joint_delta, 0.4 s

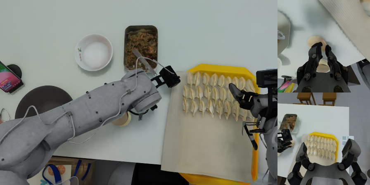R joints -89 -75 90 -127 -73 1 63, 460 -230 211, 82 15 -55, 17 -99 -3, 120. L joints 20 -72 1 -74 22 4 -67, 417 63 30, 5 -7 -100, -80 -60 0, 9. Camera 305 23 859, 16 10 -98, 7 -99 -9

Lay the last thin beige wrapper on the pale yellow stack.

L452578472365471537431498
